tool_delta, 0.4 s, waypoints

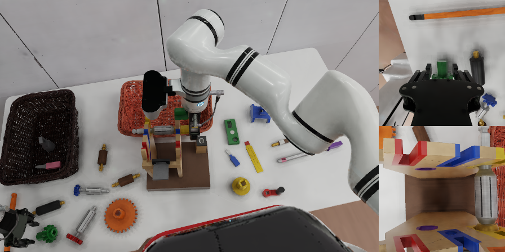R 10 612 301, -1 100 1, -5 -2 100, 35. L -421 738 55, 13 98 -16, -9 18 98, 39. Camera 792, 0 89 45, 100 0 0

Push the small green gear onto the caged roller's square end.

R503499499500501499465 L500501539500500500499
